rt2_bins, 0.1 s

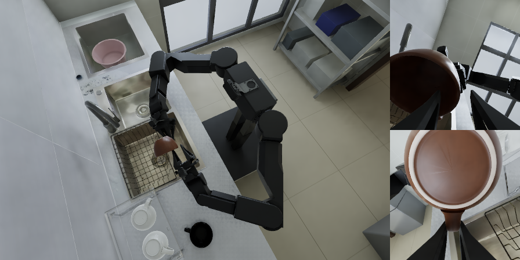R 533 39 377, 5 97 -24, 86 -17 -49, 16. L 524 111 430, 8 -96 28, -93 3 36, 40. Base. Camera 563 361 1221, -17 -35 -92, -90 44 0

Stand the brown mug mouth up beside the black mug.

0 128 128 128 128 128 128 255 128 126 128 128 128 128 154 128 128 128
